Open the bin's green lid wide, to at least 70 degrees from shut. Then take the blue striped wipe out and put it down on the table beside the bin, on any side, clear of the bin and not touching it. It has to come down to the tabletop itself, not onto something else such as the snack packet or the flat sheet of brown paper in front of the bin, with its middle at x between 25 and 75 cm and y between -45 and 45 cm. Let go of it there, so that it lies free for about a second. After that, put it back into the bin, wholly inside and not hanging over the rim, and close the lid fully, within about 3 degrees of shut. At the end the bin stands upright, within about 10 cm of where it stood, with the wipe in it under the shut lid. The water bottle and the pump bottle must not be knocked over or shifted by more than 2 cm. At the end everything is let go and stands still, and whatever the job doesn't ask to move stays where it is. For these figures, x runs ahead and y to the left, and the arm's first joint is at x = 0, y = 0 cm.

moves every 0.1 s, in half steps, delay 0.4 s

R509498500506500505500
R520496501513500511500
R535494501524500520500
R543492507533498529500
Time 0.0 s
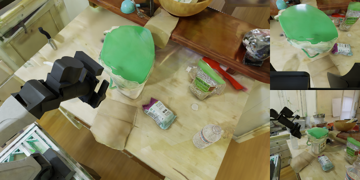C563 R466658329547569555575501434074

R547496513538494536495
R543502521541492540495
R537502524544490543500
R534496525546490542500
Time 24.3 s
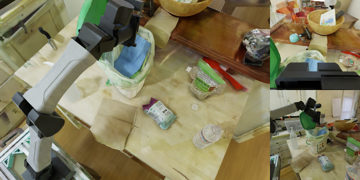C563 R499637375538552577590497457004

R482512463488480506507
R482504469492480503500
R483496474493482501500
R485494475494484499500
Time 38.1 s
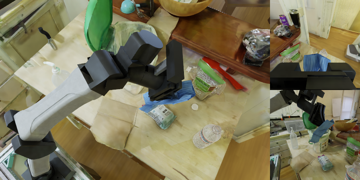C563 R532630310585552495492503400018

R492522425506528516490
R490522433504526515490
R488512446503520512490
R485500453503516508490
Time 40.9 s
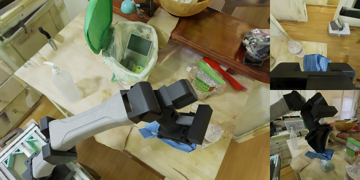C563 R535651284561573469455500411018

R501506503
R502506501
R502506501
R502506501
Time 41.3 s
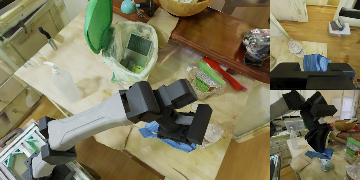C563 R535651284561573469455500411018

R502506501
R502506501
R502506501
R502506501
R502506501
R508530497501502503490
R513554491502504505490
R519578487505506509490
R527572482507508503490
R535566481510508498490
R532546489509506495490
R532550493511506496490
R536560495510508498490
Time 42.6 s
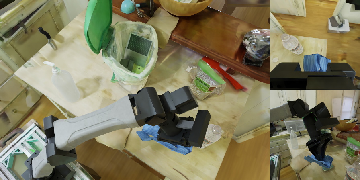C563 R535662283554578468455495411018

R536584490510508503490
R529578490509508504490
R528592489508510506490
R529594490508510506490
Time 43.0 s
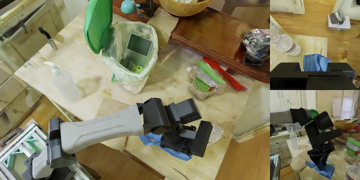C563 R537669281552579469453496412017

R528588491508510506490
R528592491507508503490
R525594490506508501490
R525596490505508498490
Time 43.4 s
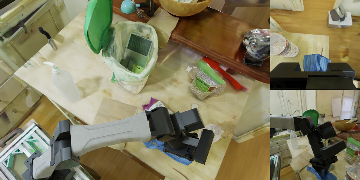C563 R540679279549582470452497412017

R528598489504506497490
R529592490504506495490
R525586490504506497490
R519564493504504497507
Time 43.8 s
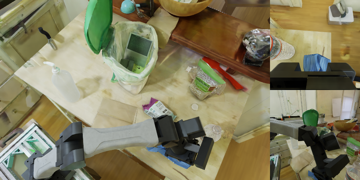C563 R542691277546584471451497413017

R512544497
R510538498502504501514
R507536499
R505534498502504501506
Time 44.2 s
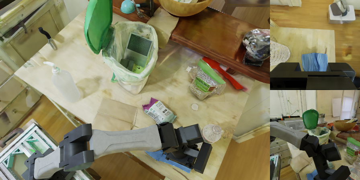C563 R545700276546584471449498414017

R505524498502502501495
R505518498503502499510
R504518497502502501510
R500518496501504503513
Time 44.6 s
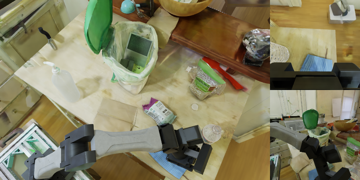C563 R546703276547584471449499414030

R500516496501504503508
R500516496501504503515
R500514496501504503509
R486498507499508502505
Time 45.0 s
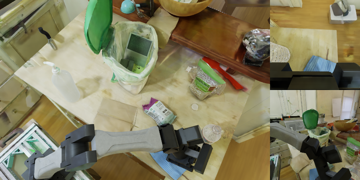C563 R546703276548583472449500414039

R472482518500510500500
R451460532498518499500
R431434542496522498500
R425406551496524494500
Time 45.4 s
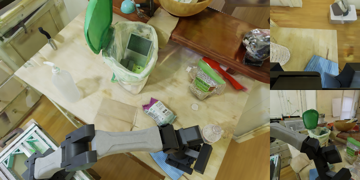C563 R546703276547583472449500414056

R426390549495526491500
R446416521495522491500
R464450496495520496500
R478474485495516497500
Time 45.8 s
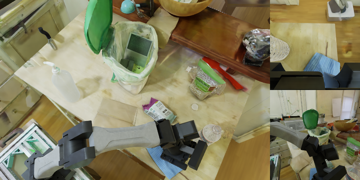C563 R541702281544584470445498416053

R483482481496512500500
R486482482496510500500
R490482484496508498500
R493482488496508498500
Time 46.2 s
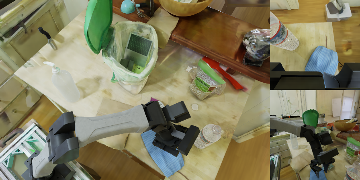C563 R535691288546583467441501419053

R495480491497506496500
R498482495
R503486499
R504492500
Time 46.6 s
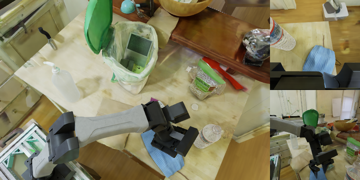C563 R533692287544583465439498421053

R504498502
R504500502
R504500502
R504500502
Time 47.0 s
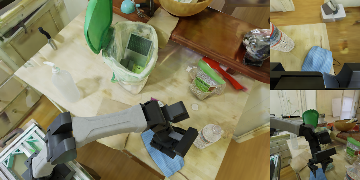C563 R532689286544582462437498422053

R504500502
R504500502
R504500502
R504500502
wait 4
R504514497502506501500
R504526491502516501500
R506546483504530502506
R505570476505542504506
R502590472503548508506
R494600471501550512500
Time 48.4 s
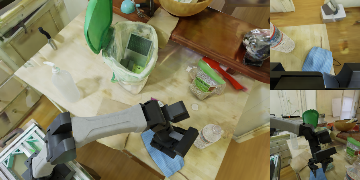C563 R533689286544582463437499423053

R490576480499536511500
R490560484498526508500
R493550488499518506500
R495554487497514505500
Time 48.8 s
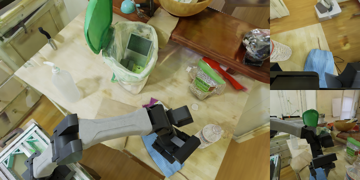C563 R536694283539582458424504436061

R495562487497510507500
R494564488496506509500
R495560491497504507500
R495560493497504507500
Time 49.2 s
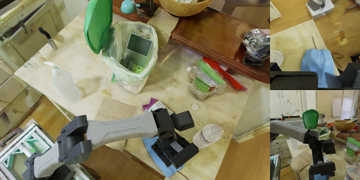C563 R536699281533583455417503445061

R495562493497504507500
R493568492497502507500
R491572491496502509500
R489568490496502509500
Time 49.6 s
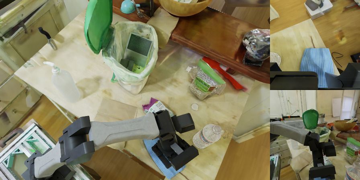C563 R536701280531583455415503447061

R490558493496502509500
R488554492496502509500
R488552492496502509500
R488552492496502509500
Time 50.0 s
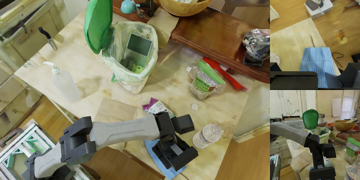C563 R537704280532583455415504447061

R488552492496502509500
R487546494496502509500
R489532495497502507500
R489532495498502508500
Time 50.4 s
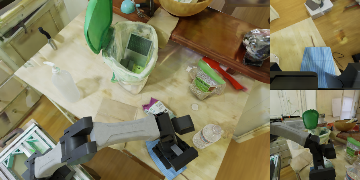C563 R537704280532583455415504448061

R489532495498502508500
R489532495498502508500
R489534495496502509500
R489536495495502511500
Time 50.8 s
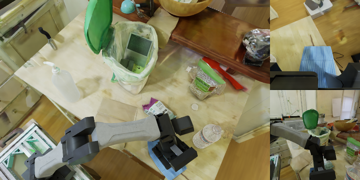C563 R537706279531583454415503448061

R489536495495502511460
R489534495497502512460
R487532494497502510460
R488528497499502511472
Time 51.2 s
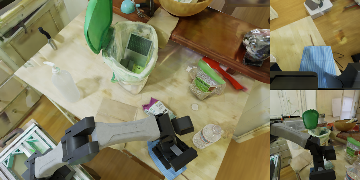C563 R537706279531583454415503448061

R484528497498500513486
R484526497498500513486
R481526498498500513487
R481524498498498513490
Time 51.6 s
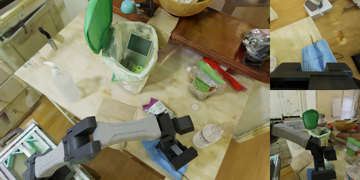C563 R538707279531582452414503448015

R481524498498498513490
R481524498498498513490
R481526498498498513490
R481526498498498513490
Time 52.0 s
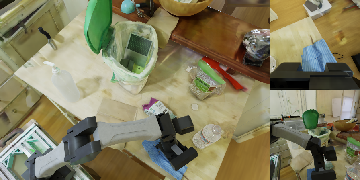C563 R538707279531582452414503449014

R481526498498498513490
R481526498498498513490
R481524498500498513490
R481524498500498513490
R485514499500498513490
R488502501498498513490
R491492505498498513490
R495482506499498511490
R497472507500498509490
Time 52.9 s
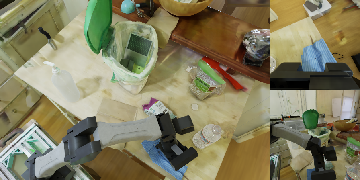C563 R538707279531582452414503449014

R498464508501498507490
R499456511502498505490
R501452512
R497460510
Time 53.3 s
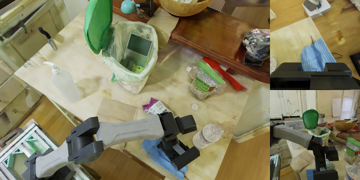C563 R539707279529582451414500449013

R493470510
R489480508
R491482509
R497482510
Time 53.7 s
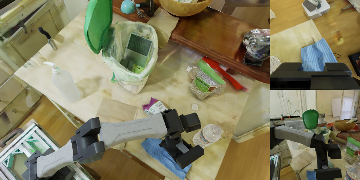C563 R540703280528583451414498449013

R499480511
R501482512
R502486510
R499492506
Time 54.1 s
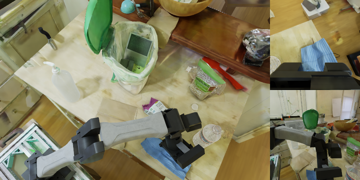C563 R539702279526583451414497449012

R498494504
R501494503
R502494501
R502494501
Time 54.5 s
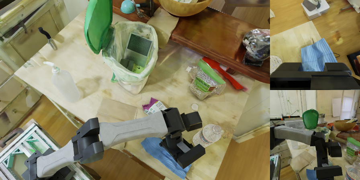C563 R539700280526583451414497449012

R502494501
R502494501
R503494499
R503494499
R503494499
R502494501
R502494501
R502494501
R503494499
R503494499
R502494501
R502494501
R500472509497494496490
R497448516495488493490
R492406530488478488490
R488370539483468485490
R483350545477462483490
R481346544475460483490
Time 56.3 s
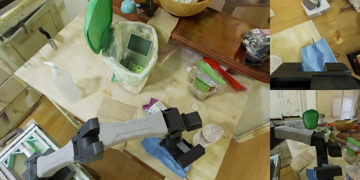C563 R539700280526584452414497449012

R473360543474460485490
R471376542472460489490
R468402538475458492490
R472418535479454492490
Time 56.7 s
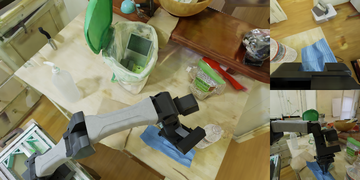C563 R539682289541578454423504437012

R476430535482450491490
R485434541486448487490
R493440556492446485490
R494444568493444486490
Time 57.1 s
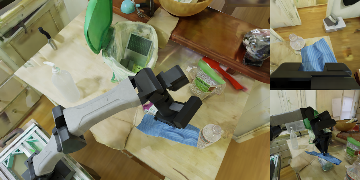C563 R536664298557571458436506424012

R492446576493442486490
R492448578493442486490
R488448576493442486490
R486446575493442486490
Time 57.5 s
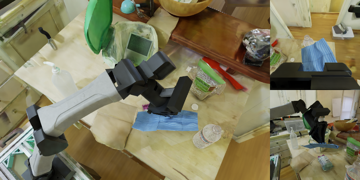C563 R531651303569565469455505411012

R485448577493442486490
R483448578493442486490
R482448580493440486490
R481442582495440482490
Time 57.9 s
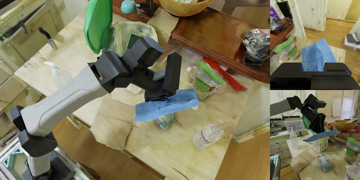C563 R529640315581558491484507401012

R480438584496442480490
R477440584497442479490
R474444592501442480490
R474454596502442481490
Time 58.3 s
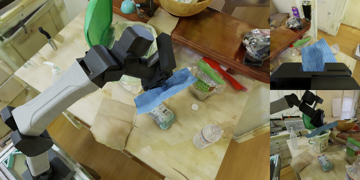C563 R525634326583554512511505401012

R483468574501456485490
R484482579502460486490
R485492586503460488490
R488498581505464489490
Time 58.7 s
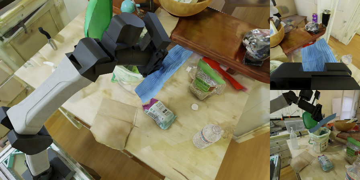C563 R521625337581547534537504407012

R486500591505460489490
R487508598507460490490
R490516591504464491490
R488522599505462489490
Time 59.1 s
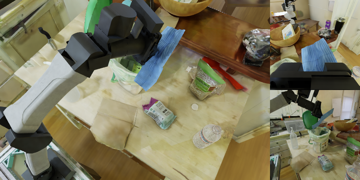C563 R516619347576541551554504416012

R488526605505460489490
R492530596504464491490
R491538598502462492490
R493538594502464492490
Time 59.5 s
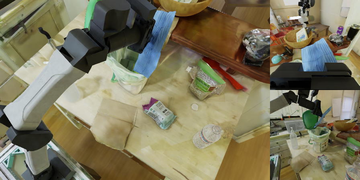C563 R512615357568534566568505427012

R492530587503466490490
R491522574504472491490
R493518565504476491490
R497516556503480493490
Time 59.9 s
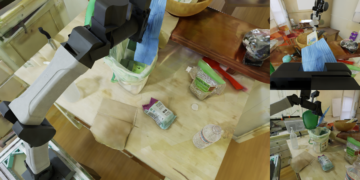C563 R508615369557528577580505440012

R501520554502482492490
R502528547500484496490
R503534546497486496490
R503534544497486496490
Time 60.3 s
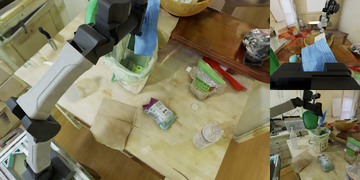C563 R506615377547524585587505450012

R503534544497488496490
R501538540497488496490
R503538535496490498490
R508538530496492498490
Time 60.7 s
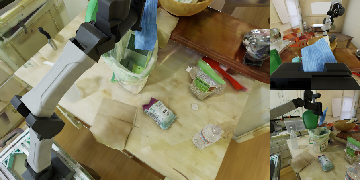C563 R505614380543521588589504455012

R511540528494494499490
R512540526494496499490
R513542524494496499490
R509546522493498501490
